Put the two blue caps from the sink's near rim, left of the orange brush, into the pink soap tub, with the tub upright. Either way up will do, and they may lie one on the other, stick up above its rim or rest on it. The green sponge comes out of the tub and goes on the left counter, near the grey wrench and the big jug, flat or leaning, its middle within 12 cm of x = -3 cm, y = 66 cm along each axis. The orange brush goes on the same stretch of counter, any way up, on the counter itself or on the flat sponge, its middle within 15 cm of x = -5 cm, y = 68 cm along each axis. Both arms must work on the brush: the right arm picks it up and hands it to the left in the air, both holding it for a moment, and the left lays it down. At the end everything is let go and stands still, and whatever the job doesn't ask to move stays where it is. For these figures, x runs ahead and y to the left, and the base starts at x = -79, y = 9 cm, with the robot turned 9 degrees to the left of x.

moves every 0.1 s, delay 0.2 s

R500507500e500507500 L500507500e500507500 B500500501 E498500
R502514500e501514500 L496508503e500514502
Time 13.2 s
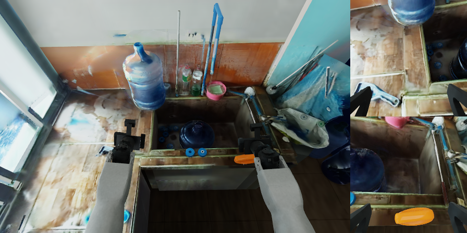C552 R587685356511561579599484499089e575655205 L444683364495561579599515494089e446655212 E500553

R502520500e501520500 L497514504e500520503
R501522499e501522499 L498518503e500522502
R500523500e501522499 L499520502e500523501
R501523499e501523499 L499520501e500523501
R501523500e501523499 L499520501e501523501
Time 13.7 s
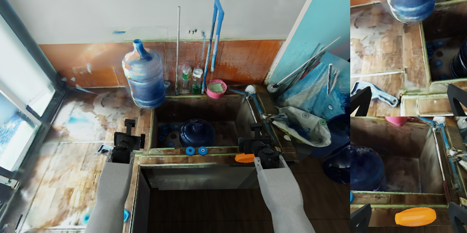C552 R589683361509560579599484501089e581653209 L446682365493561579599515497089e452653213 E500553

R501523500e501523500 L498520501e500523501
R501523499e501522499 L499521502e501522501
R501522499e501522499 L500521502e501522501
R501522500e501522499 L499520502e500522501
R501523500e501523500 L499520501e500523501
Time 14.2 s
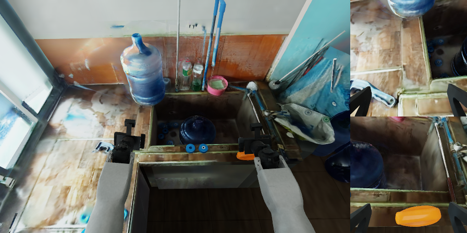C552 R587684358509560579599484501089e579653207 L444682363493561579599515497089e450653211 E500553

R501523499e501523499 L499520501e500523501
R501523499e501523499 L499521501e501523501
R501523500e501522500 L499520502e500523501
R501517500e501516500 L499514501e500517501
R501511499e501510499 L499508501e500511501
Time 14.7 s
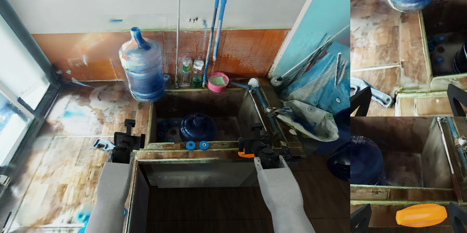C552 R586686363509560579599484501089e577654211 L443684368494561579599515496089e448654216 E500553

R501505500e501506499 L499504501e500506501
R501504500e500505500 L499502502e500505501
R501504500e501506499 L499502502e500506501
R501504500e501507499 L499503501e500507501
R501504500e501507499 L499503501e501507501
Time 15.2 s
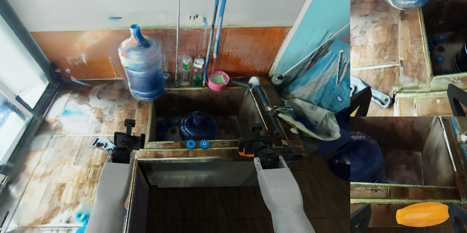C551 R589681361509561579599484501089e580649209 L446679366494561579599515496089e451649214 E500553

R501504500e501505499 L499502501e501505501
R501504500e501505499 L499502502e500505501
R501503500e501506499 L499502502e500506501
R501503500e501507499 L499502501e500507501
R501505500e501507499 L499503501e500507501
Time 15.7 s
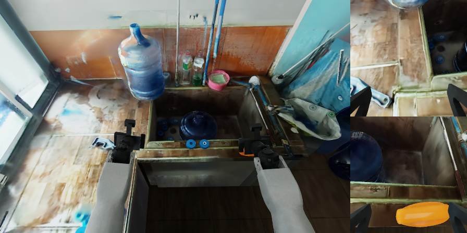C551 R589681361509561579599484501089e580650209 L446679366494561579599515496089e451650214 E500553

R501504500e501505499 L499503501e500506501
R501504499e501505499 L499501502e500506501
R501503500e501506499 L499501502e500506501
R501504500e501505499 L499501502e500505501
R501502500e501503499 Le501503501
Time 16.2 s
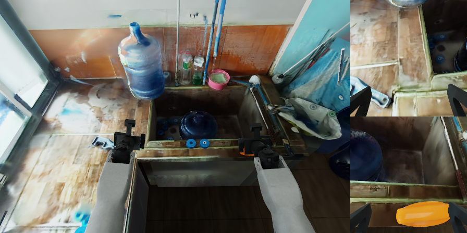C552 R584682360509561579599484501089e576650208 L441680364493561579599515496089e447650213 E500553

Re501502499 Le500502501
Re501502499 Le500502500
Re500502499 Le500502500
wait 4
B504497500
B507493500
B511490500
B514488501
B515487501
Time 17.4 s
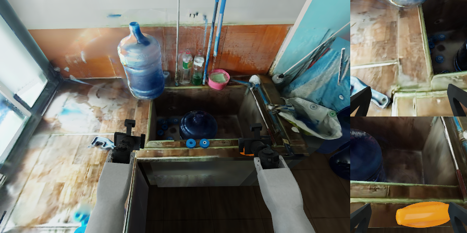C552 R585682360509561579599484501089e577650209 L442680365493561579599515497089e447650214 E500553

B516487500
B516487500
B516487500
B515487500
B515487500
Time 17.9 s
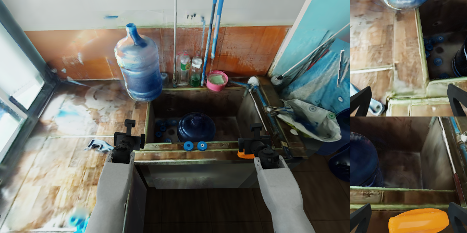C552 R589683358509561579599484500089e580651207 L446681364494561579599515496089e451651212 E500553

B515487501
B515487501
B516487500
B516486500
B516486500
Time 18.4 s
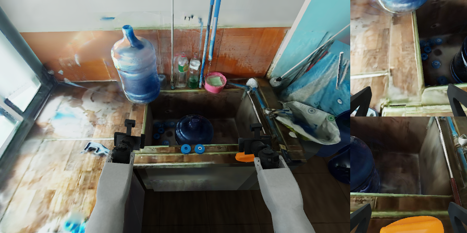C552 R585684355509561579599484501089e576653203 L442682360494561579599515496089e447653208 E500553

B516486500
B515487500
B515487500
B515487500
B515487500
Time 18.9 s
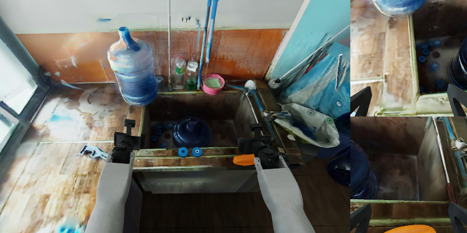C552 R588683360509561579599484500089e579651208 L445681365494561579599515496089e449651214 E500553

B516487500
B516487500
B516487501
B516487501
B515486500
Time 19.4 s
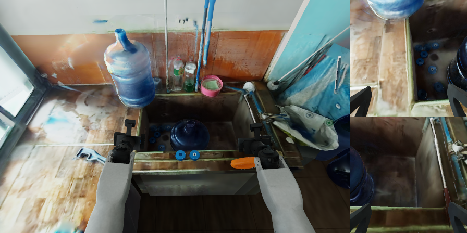C552 R590684359509561579599484500089e581652207 L447682364494561579599515496089e451652213 E500553

B515486500
B515486500
B515487500
B516487501
B516487501
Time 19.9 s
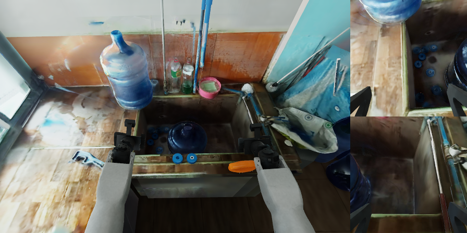C551 R589682362509561579599484501089e581650210 L446680367494561579599515496089e451650215 E500553

B516487500
B516487500
B515487501
B515487501
B515487500
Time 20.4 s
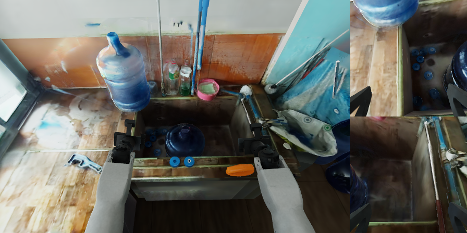C552 R589682362509561579599484500089e580651210 L446680367494561579599515496089e451651215 E500553

B515487500
B516487501
B516487501
B516486500
B516486500
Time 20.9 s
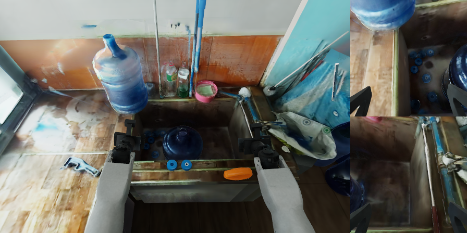C553 R587684358509561579599484501089e579652206 L444682362493561579599515497089e449652211 E500553

B515486501
B515487501
B515487500
B515487500
B516487501
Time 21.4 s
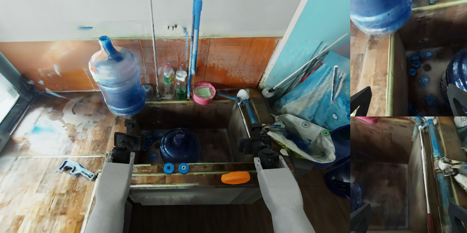C552 R588685362510561579599484500089e579653210 L445683368494561579599515496089e449653216 E500553

B516487501
B516487500
B516487500
B515487500
B515487501
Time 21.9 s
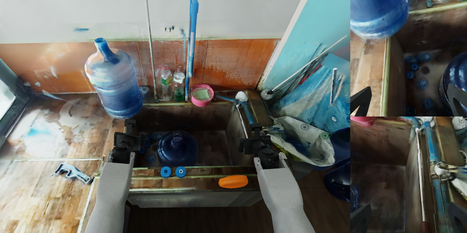C552 R588683360510561579599484500089e578652208 L445681366494561579599515496089e449652214 E500553

B515486501
B515486500
B516486500
B516487500
B516487501
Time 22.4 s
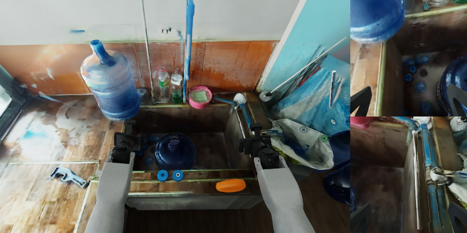C552 R590682361508561579599484501089e582651210 L447680365493561579599515497089e453651214 E500553

B516487501
B515487501
B515487500
B515487500
B515487501
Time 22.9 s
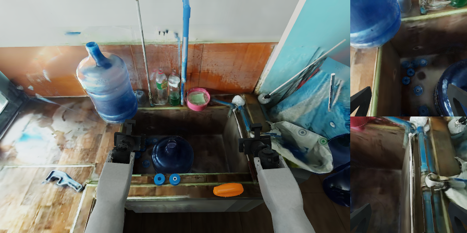C552 R589682358509561579599484501089e581651207 L446680363493561579599515497089e451651211 E500553

B516487501
B516487500
B516486500
B516486500
B515486501
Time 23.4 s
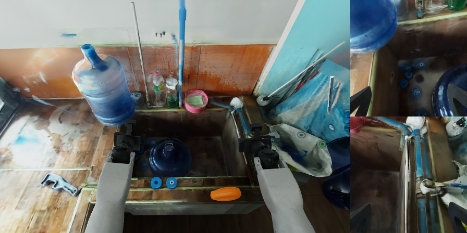C553 R589685358509561579599484500089e580653206 L447683363494561579599515496089e451653212 E500553

B515487501
B515487500
B515487500
B516487500
B516487501
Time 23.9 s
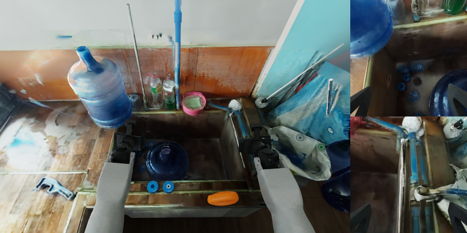C553 R590684357510561579599484500089e580653205 L447682363494561579599515496089e451653211 E500553

B516487501
B516487500
B515487500
B515487501
B515487501
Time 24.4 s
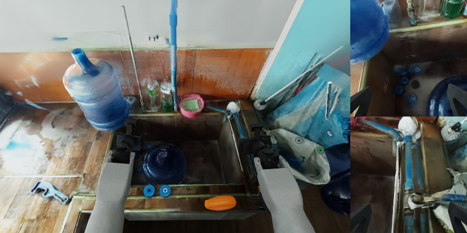C552 R589683362510561579599484500089e579651210 L447681368495561579599515495089e450651217 E500553

B515486500
B516486500
B516486501
B516487501
B516487500
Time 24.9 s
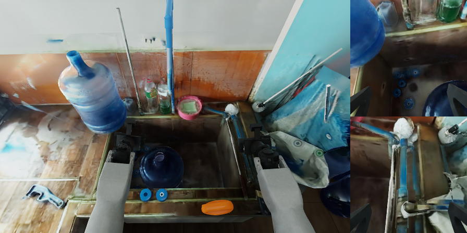C552 R586680363508561579599484502089e580649211 L443678366493561579599515498089e450649214 E500553

B515487500
B515487501
B515487500
B515487500
B516487501
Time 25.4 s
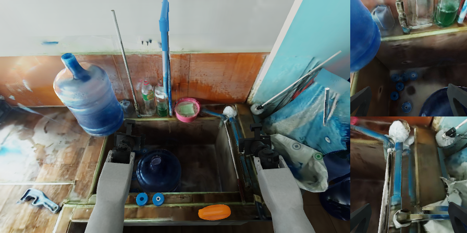C552 R586682364510561579599484500089e576650212 L443680370494561579599515496089e447650218 E500553

B516487501
B516487500
B516486500
B515486501
B515486501
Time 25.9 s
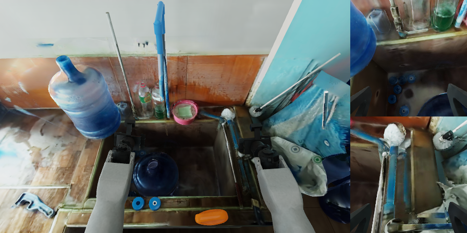C552 R589683360508561579599484502089e582652208 L446681363493561579599515498089e453652212 E500553

B515487500
B515487500
B516487500
B516487501
B516487501
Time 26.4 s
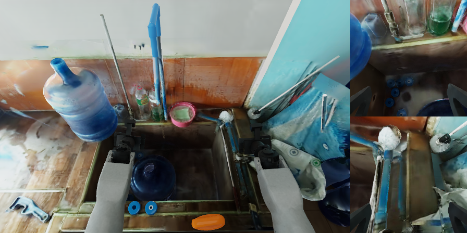C552 R588683358510561579599484500089e578651207 L445681365494561579599515495089e449651213 E500553

B516487500
B515487500
B515487501
B515487501
B515487500
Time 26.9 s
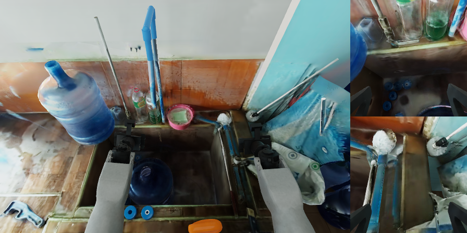C552 R588681361510561579599484500089e578650209 L445680367494561579599515495089e448650215 E500553

B512490500
B508493500
B504496500
hold
hold
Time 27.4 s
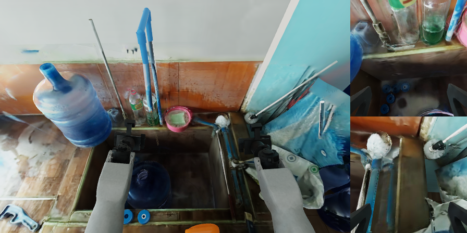C552 R582679359509561579599484501089e574647207 L439677364493561579599515497089e445647211 E500553

hold
L506502491499500499500
L512502482498499499500
L524500470496498498500
L534507457494498496500
L549510454493498495500
L556512456493498494500
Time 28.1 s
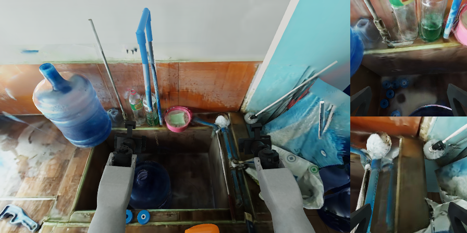C552 R582679359509561579599484501089e574647207 L445675355492564577599513499089e450647205 E500553

L561515466494498494500
L564516474496498494500
L565519488496498495500e535497494
Re500501500 L542513496497499496500e511500501
Re500501500 L517507501e491503504
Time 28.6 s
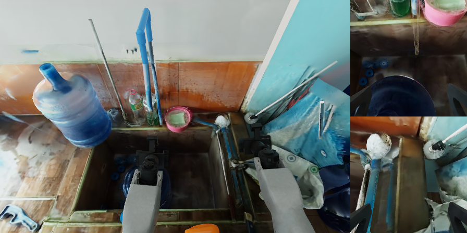C552 R582679359509561579599484501089e574647207 L477683338496572569600504501089e465646193 E500553

Re500501500 L491500504e482504504
Re500501500 L488500503501499503500e479504503
L522508503500500499500
Re500501500 L525508502e503502506
Re500501500 L522505501e496502506
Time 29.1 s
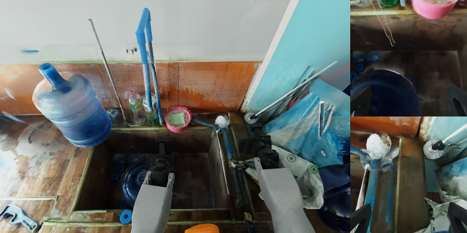C552 R582679359509561579599484501089e574647207 L477684339494572569600505503089e466646195 E500553

L524505518498499500500
L528508537498497503500
L535504557498498503500e519501565
L538495565498500502500e513498574
L523492572498500505500e505494581
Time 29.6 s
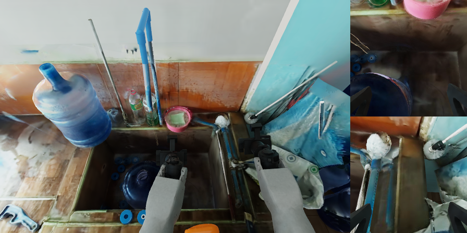C552 R582679359509561579599484501089e574647207 L492689349493575566600506504089e470646207 E500553

L507492581498498508500e504488589
L506492586498498508500e503481595
L509490592498498509500e504473602
L507492593498498509500e503467603
L508495593498499509500e504460603
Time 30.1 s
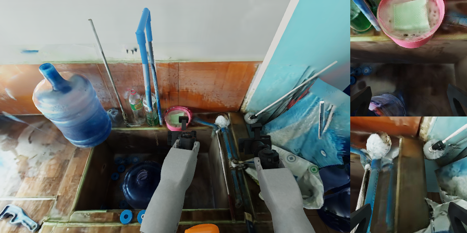C552 R582679359509561579599484501089e574647207 L498687373487576564599513505089e474643234 E500553

L503504585499499507500e501459595
L498512577499499506500e500458588
L493518563499498505500e497462574
L489522551499498504500e496466562
L488516535500498503500e496475543
